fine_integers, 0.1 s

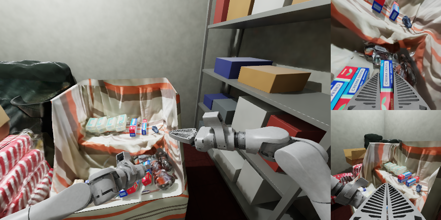R 493 2 218, 46 85 -26, 88 -48 0, 0. L 526 136 -37, 71 -22 -67, 17 -87 47, 35. Base. Camera 37 27 566, 89 0 -46, 1 -100 0
49302,188,21834,-17992,-10756,-13804,0,52586,13633,-3702,25198,4761,10042,3468,0,0,0

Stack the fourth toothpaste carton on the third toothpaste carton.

49299,190,21834,-18004,-10754,-13798,0,52741,14498,-1537,25195,4831,9992,2987,-7,2,2
